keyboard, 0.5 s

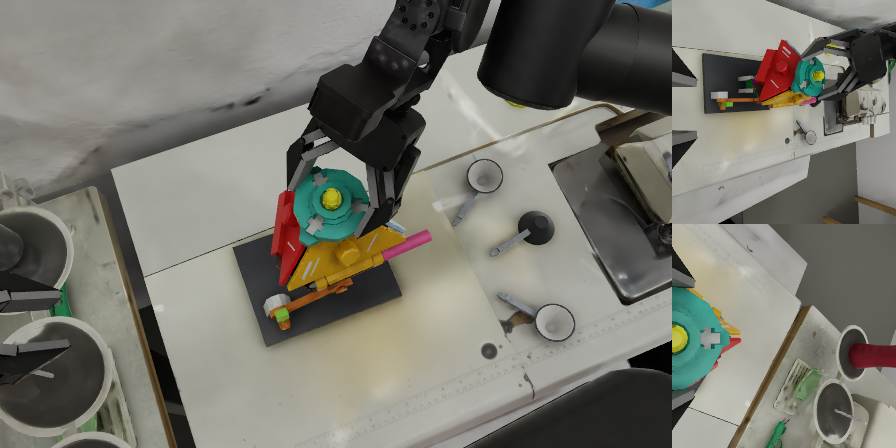R -6 554 223, -41 76 -51, -81 -4 58, 74. L -228 464 87, 67 71 22, 31 0 -95, 34. Camera 799, 0 94 35, 100 0 0

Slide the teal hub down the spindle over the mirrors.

R> f3 x41
